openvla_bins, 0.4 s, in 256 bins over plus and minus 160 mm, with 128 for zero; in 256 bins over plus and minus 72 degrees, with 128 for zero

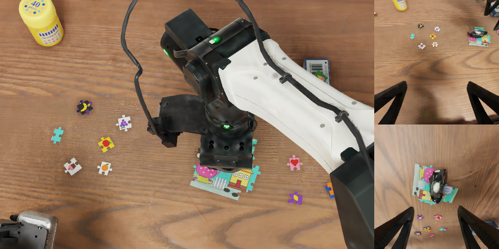R 59 28 830, 7 41 91, 9 -91 40, 66. L -169 163 736, 24 -36 90, 96 19 -18, 91. Camera 850, -5 -40 -92

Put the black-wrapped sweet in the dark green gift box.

128 129 129 128 128 128 186 128 128 128 128 128 128 255
